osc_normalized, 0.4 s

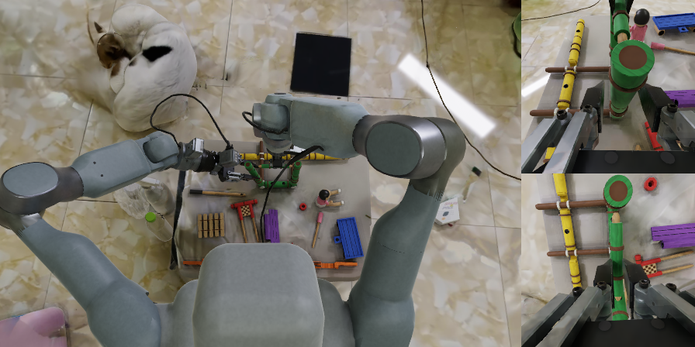R 440 -54 172, 0 1 -100, -100 1 0, 11. L 439 1 122, 0 -85 -53, -100 0 0, 33. Camera -4 -2 1285, 35 -1 -94, -1 -100 0

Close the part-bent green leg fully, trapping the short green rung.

[-0.001, -0.003, -0.060, 0.000, 0.000, 0.000, 1.00, -0.002, 0.002, -0.003, -0.011, -0.002, -0.004, 0.82]
